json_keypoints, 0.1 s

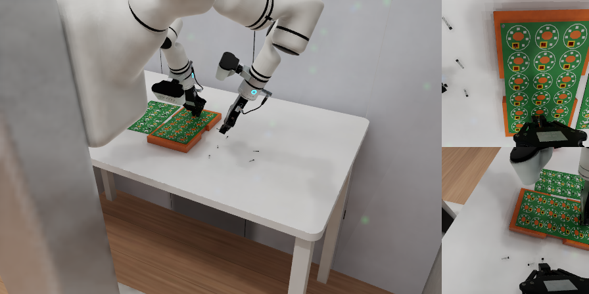R 343 -132 53, -7 45 -89, 95 29 7, 2. L 433 8 34, 42 0 -91, -1 100 0, 9. Camera -561 -571 642, 75 37 -54, 44 -90 0
{"right": {"points": [352.1, -186.0, 159.9, 333.2, -135.0, 52.4, 353.8, -128.6, 54.0]}, "left": {"points": [382.3, 7.2, 142.7, 432.9, 22.2, 34.0, 433.2, -6.8, 34.0]}}

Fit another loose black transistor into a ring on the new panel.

{"right": {"points": [341.9, -188.8, 159.2, 328.9, -111.6, 67.7, 348.8, -110.3, 68.2]}, "left": {"points": [382.4, 8.8, 151.3, 433.2, 20.8, 42.6, 433.4, -3.2, 42.7]}}
